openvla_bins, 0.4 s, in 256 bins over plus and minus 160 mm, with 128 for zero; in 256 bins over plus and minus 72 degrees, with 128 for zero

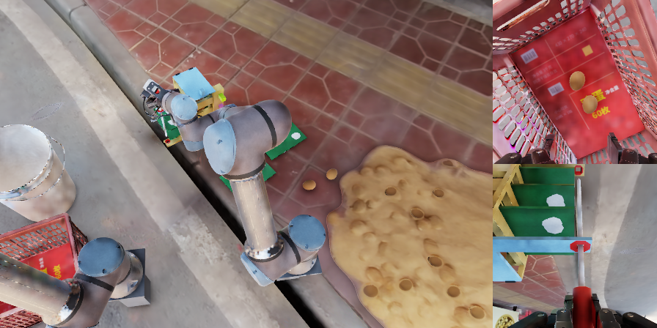R -345 -265 1348, -50 -29 82, -82 45 -34, 22. L -891 364 1171, 20 53 82, 7 -85 53, 60. Camera 1546, 6 -52 -85

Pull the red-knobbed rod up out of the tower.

131 101 86 128 128 128 0 128 128 128 128 128 128 175
